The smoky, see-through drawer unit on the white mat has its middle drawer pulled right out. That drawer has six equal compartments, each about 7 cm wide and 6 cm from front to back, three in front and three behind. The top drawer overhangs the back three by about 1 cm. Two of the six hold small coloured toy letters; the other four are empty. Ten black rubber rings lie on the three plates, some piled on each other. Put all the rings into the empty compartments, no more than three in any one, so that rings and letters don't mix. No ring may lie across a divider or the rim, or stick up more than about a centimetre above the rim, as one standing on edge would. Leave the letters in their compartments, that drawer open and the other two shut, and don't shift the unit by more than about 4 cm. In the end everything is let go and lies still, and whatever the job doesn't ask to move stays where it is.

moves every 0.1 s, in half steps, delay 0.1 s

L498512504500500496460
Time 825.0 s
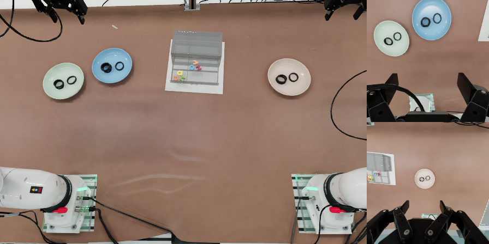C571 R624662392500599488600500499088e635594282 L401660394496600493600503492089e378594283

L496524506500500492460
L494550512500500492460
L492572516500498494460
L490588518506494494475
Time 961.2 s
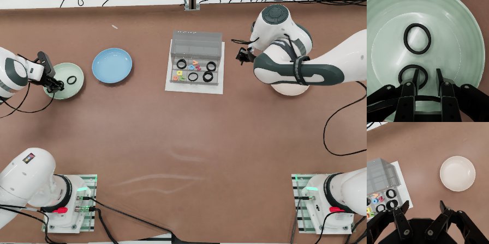C571 R567721385508599515590500456088e622598290 L343757386525596511550497413028e341608300

L492512508
L492510508
L492510508
L494510508
L494510506
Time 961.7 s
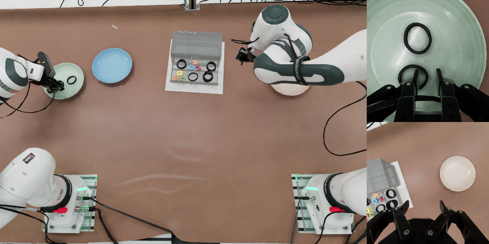C571 R567720385508599515590500456088e622598290 L343758386525596512550498413028e340608301

L496510506
L496508504
L496506504
L496506504
L496506504
L496506504
L496506504
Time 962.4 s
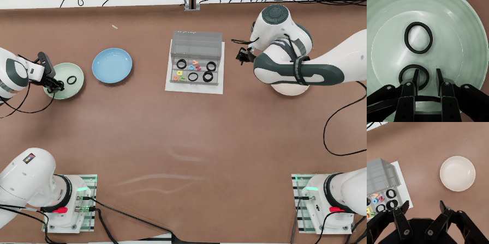C571 R567721385508599515590500456088e622598290 L343758387524596512550498413028e340609301

L498506504
L500504504
hold
hold
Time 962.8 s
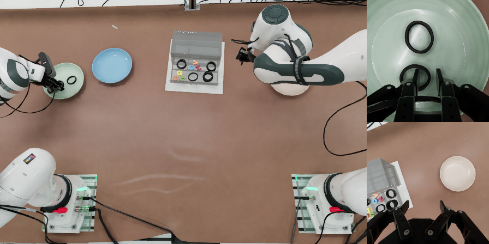C571 R567721385508599515590500456088e622598290 L343759387523597512549499413028e341609302

hold
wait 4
L500500500500498500472
L500500500500498500472
L500502500500498500474
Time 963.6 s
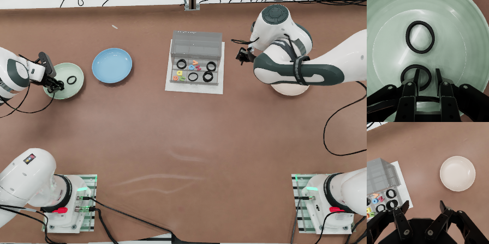C571 R567721385508599515590500456088e622598290 L342759387523597512549499413018e341609302

L500502498500498500491
L500502498500498500491
L500500498500500500491
L502486498
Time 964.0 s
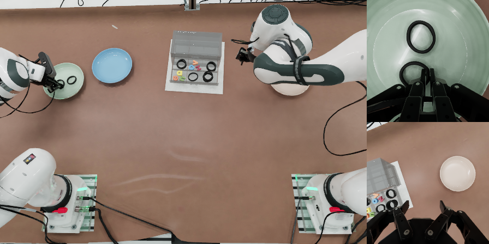C571 R567721385508599515590500456088e622598290 L342759387523597513549500413009e341609302

L502474498
L520458498
L540442496
L566438491498496498491
L584438485498494498491
L592446475496492500491
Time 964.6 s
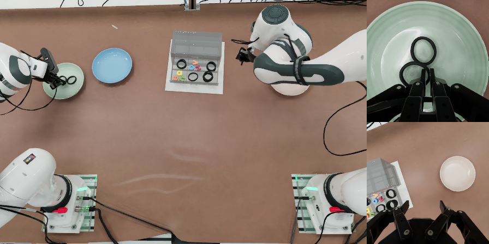C571 R567721385508599515590500456088e622598290 L348755391524596514549501413009e343608301

L596454467496490502491
L596460467496490502491
L594464471498488504491
L592466473498488504491
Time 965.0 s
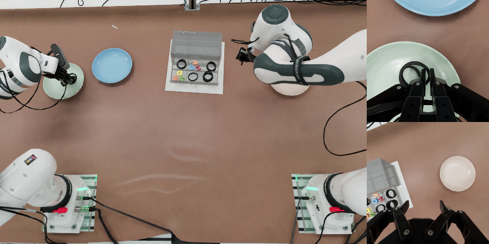C571 R567721385508599515590500456088e622598290 L363750391525596514552499415009e350604300

L590468475500486504491
L588470475500486504491
L586472475500486504491
L584472475500486504491
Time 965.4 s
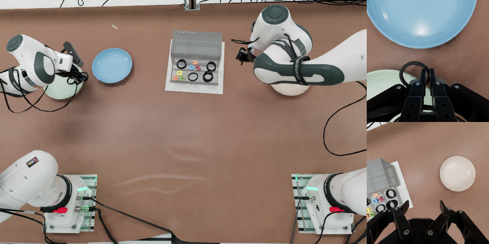C571 R567721385508599515590500456088e622598290 L380747391524596515557499418009e357602300

L584472477500484504491
L584474477500484504491
L584474477500484504491
L580476479502484504491
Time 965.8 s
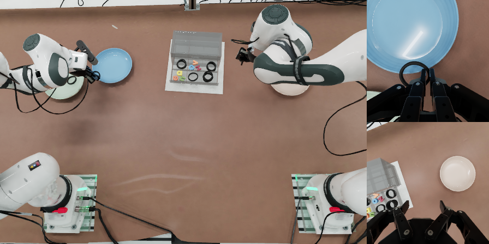C571 R567721385508599515590500456088e622598290 L396745391524596516562498421009e363601300

L576476481502484504491
L572478481502484506491
L570480483502486506491
L572478485502486506491
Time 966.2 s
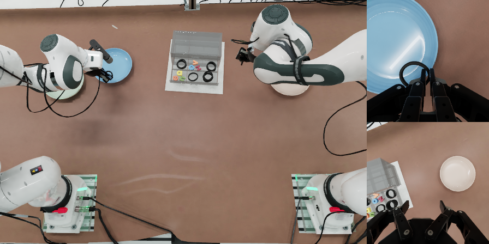C571 R567721385508599515590500456088e622598290 L409744390524595518567497426009e369601301

L574476489502486506491
L574476493502484506491
L576474497502484504491
L578474501502484504491
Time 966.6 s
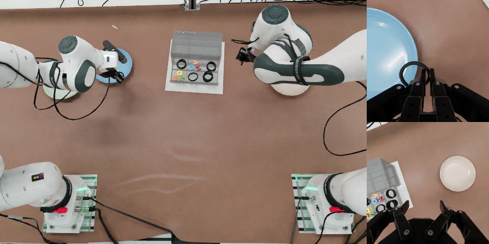C571 R567721385508599515590500456088e622598290 L423743389521596519572498430009e375601302

L580476501502484502491
L580478501502484502491
L582482501502486502491
L582488503500486502491
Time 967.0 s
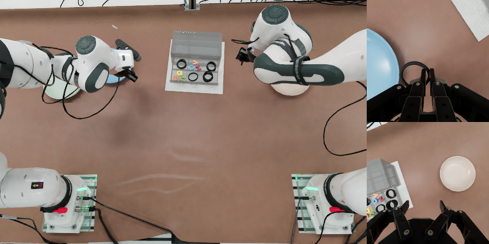C571 R567721385508599515590500456088e622598290 L439741389520595523577499436009e382602301

L584492503498486502491
L584496505498486502491
L586498507498486502491
L588500509498486502491
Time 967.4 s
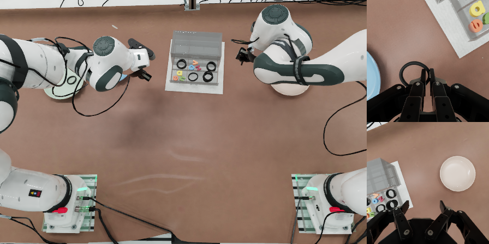C571 R567721385508599515590500456088e622598290 L454739388518595525581500442009e389603302

L588500509498486502491
L588500511498486502491
L588500511498488502491
L588500511498488502491
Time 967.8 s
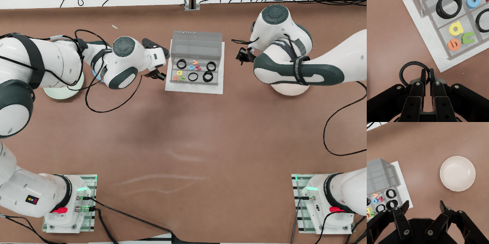C571 R567721385508599515590500456088e622598290 L466739388517595526584499446009e395606303

L590502513498488502491
L590502513498488502491
L592502513500488504491
L592502515500488504491
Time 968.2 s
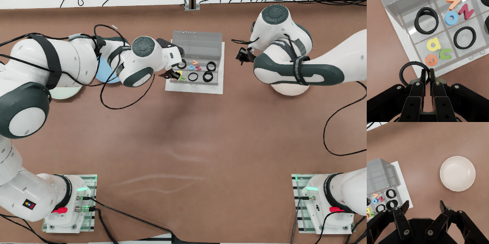C571 R567721385508599515590500456088e622598290 L483739388516595526587499451009e403610306

L592502515500490504491
L588504515500490502491
L576504515500492502491
L552504515500494502491
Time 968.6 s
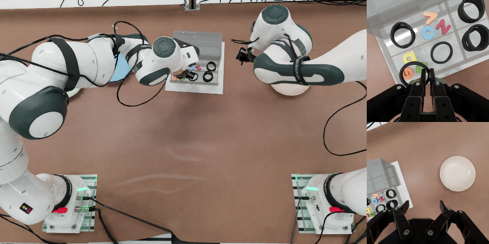C571 R567721385508599515590500456088e622598290 L497739388515595527589499455009e409615307

L542504514498494502491
L534502514
L526500514
L526500510
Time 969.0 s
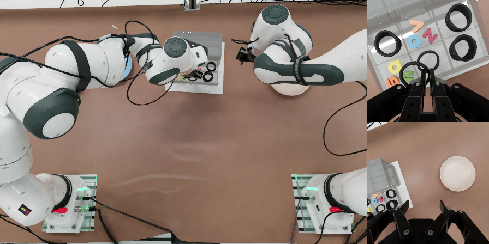C571 R567721385508599515590500456088e622598290 L502740389515595527590499456009e413619308

L522500508
L520500506
L514500504
L512500504
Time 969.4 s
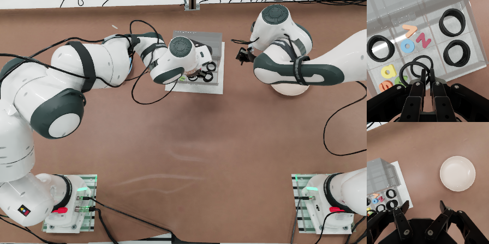C571 R567721385508599515590500456088e622598290 L506741390515595527590499456009e415621309

L512500506
L510500506
L508500506
L506500506
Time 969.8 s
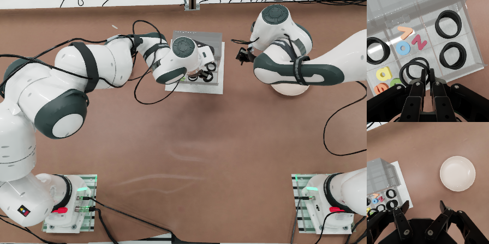C571 R567721385508599515590500456088e622598290 L508741390515595527590498456009e416622310

L502500504
L498498504
L496496504
L496494504
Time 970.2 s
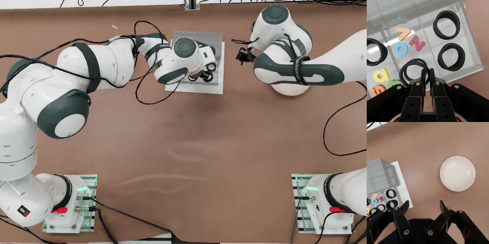C571 R567721385508599515590500456088e622598290 L509742390515595527590498456009e417623310

L496494504
L496494504
L498494502
hold
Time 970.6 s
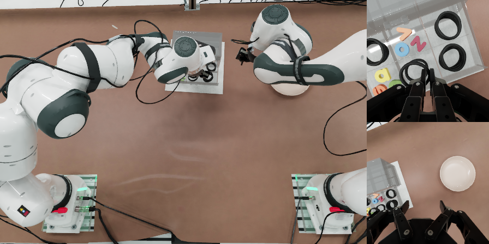C571 R567721385508599515590500456088e622598290 L509742391514595527590499457009e417623310

hold
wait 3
L500508500
L500514500
L500520500
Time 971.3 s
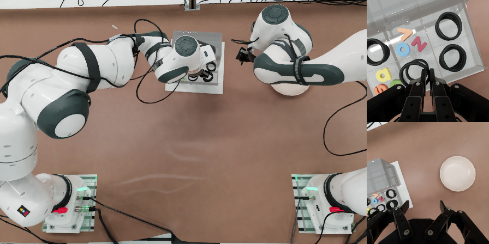C571 R567721385508599515590500456088e622598290 L509742391513595527590499457009e417623310

L500524502
L502520504
L504518506
L506518508
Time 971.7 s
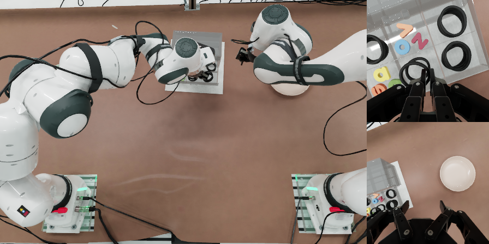C571 R567721385508599515590500456088e622598290 L508745390512596526590500457009e418625311

L508514506
L508512506
L508510506
L508506506
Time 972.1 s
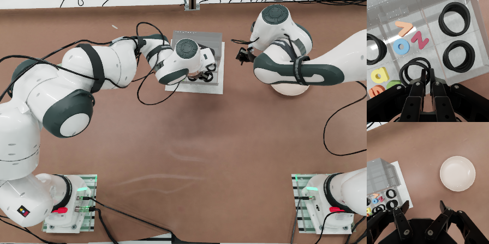C571 R567721385508599515590500456088e622598290 L508747390512596526590500457009e418626311

L508504508
L508502508
L508502506
L506502506
L506502506
L506502506
L506502506
L506500504
L506502504
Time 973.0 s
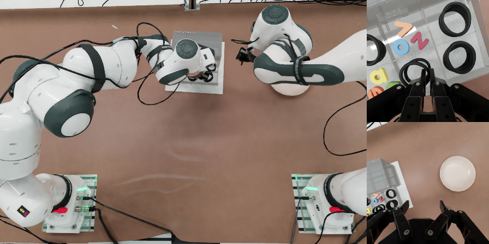C571 R567721385508599515590500456088e622598290 L508747391512596526590500457009e419626311

L504502504
L504502502
L504500502
L504500502
L504500502
L504500504
L504500504
hold
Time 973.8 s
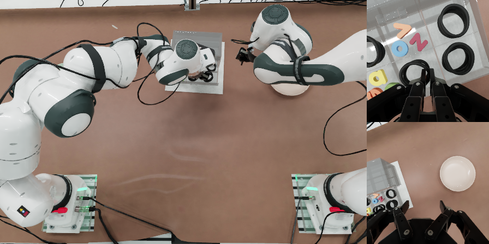C571 R567721385508599515590500456088e622598290 L508747391513596526590500457009e419626311

hold
L502502502502500500514
L500502502502500500509
L500502500502500500509
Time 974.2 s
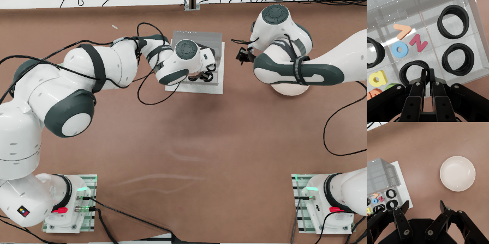C571 R567721385508599515590500456088e622598290 L509747391513595527590500457019e419626311

hold
L498488496
L496476492
L488452486
L478428478
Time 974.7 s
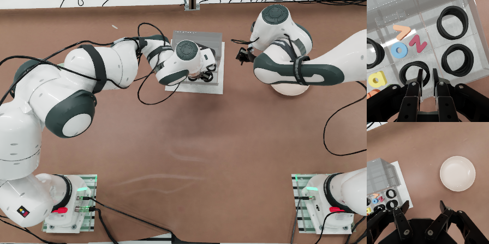C571 R567721385508599515590500456088e622598290 L509747391513595528590500457017e419626311

L448424475498504500500
L416430469496506502500
L388448467494508504511
L374462467494510504511
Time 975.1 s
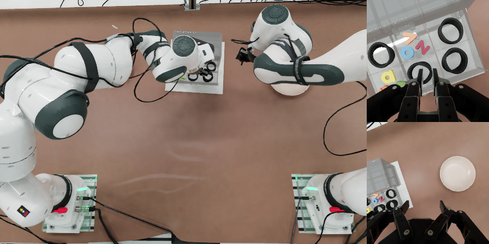C571 R567721385508599515590500456088e622598290 L506739392514594530590500457018e415621309

L372472467494512502510
L376478465494514500500
L380482463494516500500
L382482463494516500500
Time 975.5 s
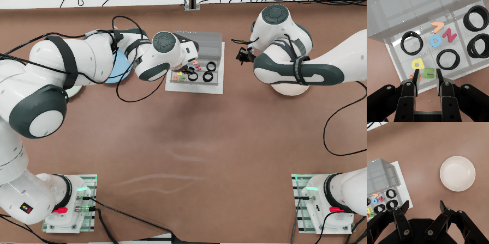C571 R567721385508599515590500456088e622598290 L490736393513595529589501454028e407614307

L382484465494516500500
L384484465494518500500
L384484467494518498500
L384484467496518498500
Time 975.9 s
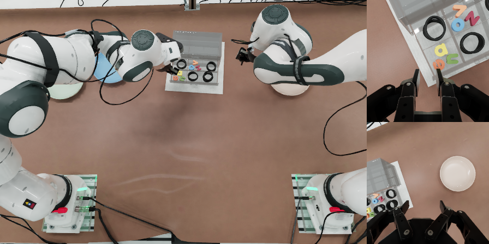C571 R567721385508599515590500456088e622598290 L475736393515595526585501448028e399609305

L384486469496518500500
L384488469498518500500
L386488469498518500500
L388488471498518500500
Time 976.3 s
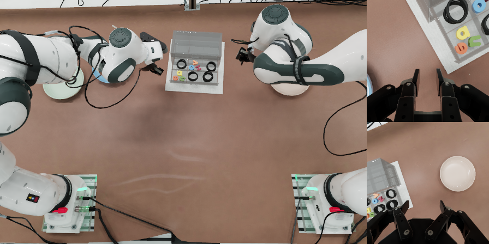C571 R567721385508599515590500456088e622598290 L460736393517596524581500442028e391605304

L388490471498518500500
L388490471498518502500
L388492473500520502500
L390494473500520502500
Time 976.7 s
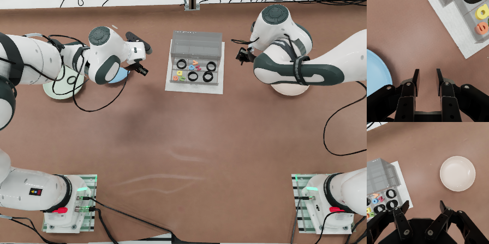C571 R567721385508599515590500456088e622598290 L445737393519596521577499436028e385603302

L390494473500520500500
L390496473500518502500
L390496473500518502500
L390496473502518502500
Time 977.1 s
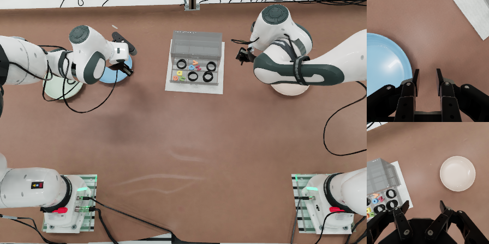C571 R567721385508599515590500456088e622598290 L428738394521596519571499429028e379601301

L392498473500518502500
L392498473500518502500
L394500473500518502500
L396500471500518502500
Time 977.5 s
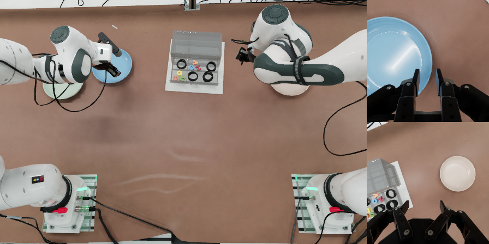C571 R567721385508599515590500456088e622598290 L415739395522596518566499425028e375600300

L398502469498518502500
L398502467496518502500
L400504469496518502500
L402506471498516502500
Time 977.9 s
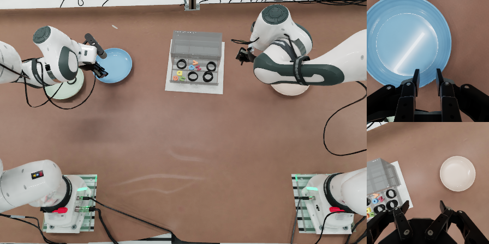C571 R567721385508599515590500456088e622598290 L399741395522596517561500420028e370600300

L404508473498516502500
L406512473498516500500
L406518473496516500500
L408522477496514498500
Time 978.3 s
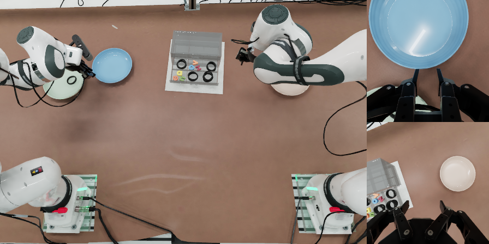C571 R567721385508599515590500456088e622598290 L384742395521596516555501417028e366600299

L410526481496514498500
L416530485496514496500
L444522489496512496500
L450524491496510496500
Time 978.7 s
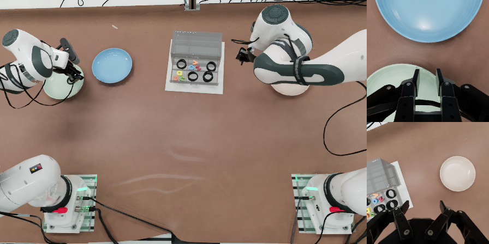C571 R567721385508599515590500456088e622598290 L370745394521597514552501414028e361601300

L458522494498510496500
L466518492498510496500
L466520490498510496500
L468520490498508496500
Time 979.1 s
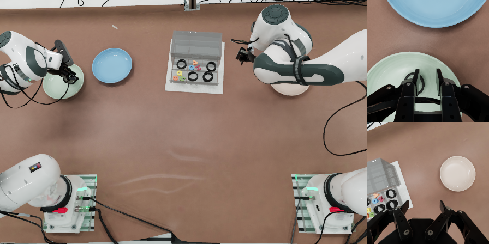C571 R567721385508599515590500456088e622598290 L364748394522597514550501414028e358603302

L474518490498508498500
L478518490498508498500
L482516490498508498500
L484516490498508498500
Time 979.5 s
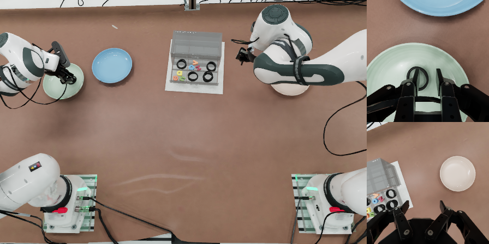C571 R567721385508599515590500456088e622598290 L360751394522597513550501413028e355605304

L488512490498506498500
L488514490498506498500
L490516490498506498500
L492514490500508498500
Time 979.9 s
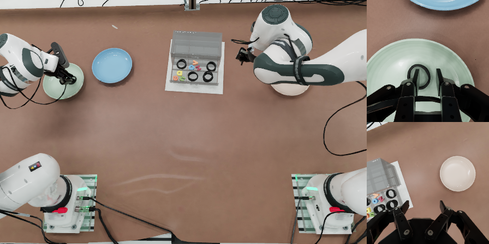C571 R567721385508599515590500456088e622598290 L358753394522597513550500413028e354606305

L492512490500508498500
L494508492500506498500
L494506492500506498500
L496504492500506500500
